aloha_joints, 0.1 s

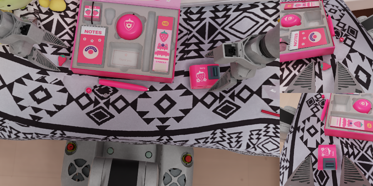R joints 53 -76 -131 -111 25 -12 54, 403 -233 74, -6 37 -93, 99 15 0, 97. L joints -29 73 114 -90 -29 -11 -57, 416 236 36, -10 -53 -84, -98 18 0, 67. Base. Camera 130 -47 1084, 18 2 -98, 10 -100 0
[-0.513, 1.266, 1.983, -1.562, -0.499, -0.197, -0.999, 0.56, 0.923, -1.332, -2.287, -1.946, 0.429, -0.204, 0.940, 0.80, 0.000, 0.000, 0.000]

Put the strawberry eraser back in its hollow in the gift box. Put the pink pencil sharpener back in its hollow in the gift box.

[-0.503, 1.256, 1.983, -1.547, -0.499, -0.206, -0.992, 0.56, 0.914, -1.326, -2.288, -1.936, 0.429, -0.197, 0.933, 0.82, 0.000, 0.000, 0.000]
